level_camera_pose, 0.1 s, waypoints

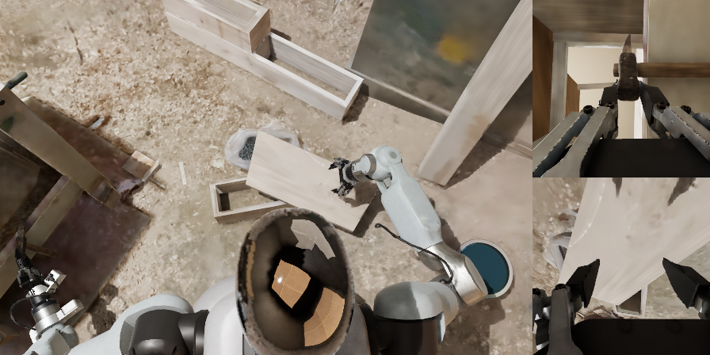R 228 1322 470, -33 93 17, 9 21 -97, 71. L -723 1247 209, -54 -4 84, -1 100 4, 23. Camera 1552, 1 94 34, 100 -1 0
R557831367467593517509521403071 L319812302446496584499600504023

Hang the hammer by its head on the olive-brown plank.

R557831367468593517509520402070 L317813303450496586499600504000
